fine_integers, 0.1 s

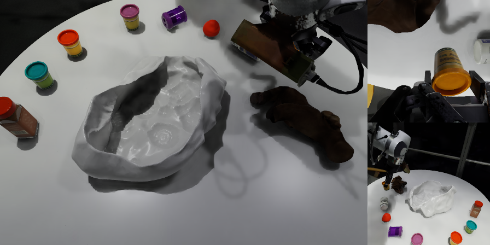R 590 280 107, -30 30 -91, -68 -73 -2, 51. Camera 1008 52 563, -46 0 -89, -1 100 0
58964,28017,10650,-27033,10595,5884,5097

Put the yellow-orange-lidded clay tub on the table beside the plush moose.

59299,27706,7556,-27916,9443,5941,1113
